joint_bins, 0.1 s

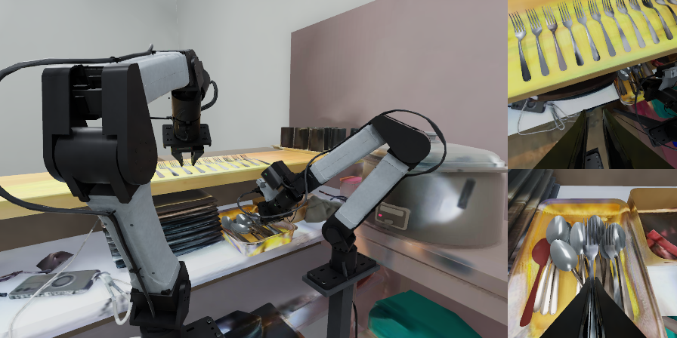R joints 24 57 18 -6 18 15, 267 -168 65, 74 0 -67, 1 -100 2, 7. L joints -40 66 83 -72 -14 -19, 231 91 292, 59 -17 -79, -28 -96 0, 24. Camera -401 311 400, 82 -54 -20, -55 -83 0

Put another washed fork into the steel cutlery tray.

127 133 127 134 127 126 0 128 128 128 128 128 128 64
